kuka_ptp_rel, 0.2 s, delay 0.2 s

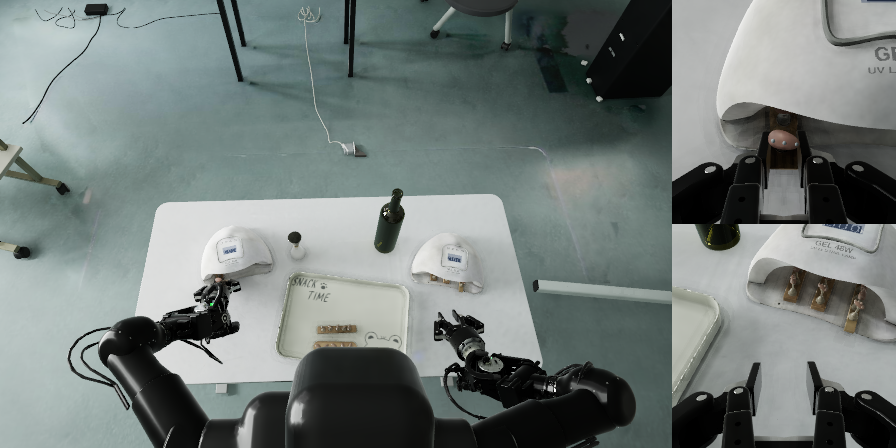R joints 46 -60 -17 109 86 20 31, 339 -309 74, 72 13 -68, 18 -98 0, 39. L joints -63 37 23 -79 -129 -18 -31, 445 367 29, 63 19 -76, 28 -96 -1, 22. Camera 13 0 1235, 47 1 -88, 2 -100 0

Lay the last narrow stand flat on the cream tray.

R: GRIP(39.9)
L: PTP_REL {A1 1.17, A2 4.53, A3 4.47, A4 -9.29, A5 7.08, A6 -5.32, A7 -1.47}
L: GRIP(10.6)
